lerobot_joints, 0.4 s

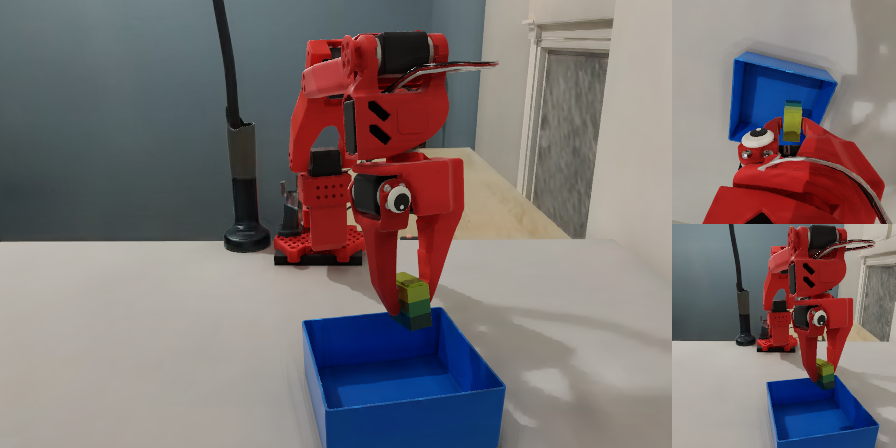R joints -18 31 -39 90 -79, 263 72 79, 15 5 -99, -43 90 -2, 15. Camera 597 45 240, -95 -4 -31, -4 100 -1
{"j1.pos": -18.0, "j2.pos": 31.0, "j3.pos": -39.1, "j4.pos": 89.6, "j5.pos": -79.0, "grip.pos": 13}

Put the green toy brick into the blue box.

{"j1.pos": -16.1, "j2.pos": 33.2, "j3.pos": -42.0, "j4.pos": 89.8, "j5.pos": -79.1, "grip.pos": 0}
